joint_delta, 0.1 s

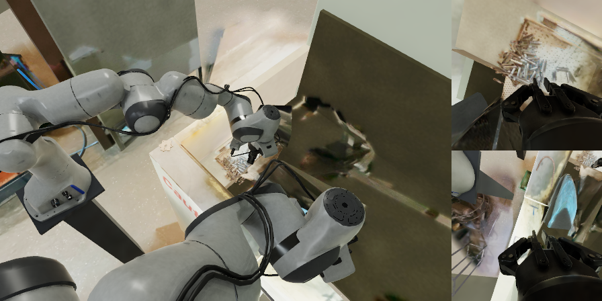R joints -9 -23 -2 -160 -2 136 58, 359 -388 163, 0 0 -100, 93 36 0, 22. L joints -21 79 -7 -60 12 130 30, 626 35 -204, -11 11 -99, 89 46 -5, 24. Camera 98 -395 972, 35 39 -85, 74 -67 -1

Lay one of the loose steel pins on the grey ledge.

R500501500500500500500499 L500514500514501507503499
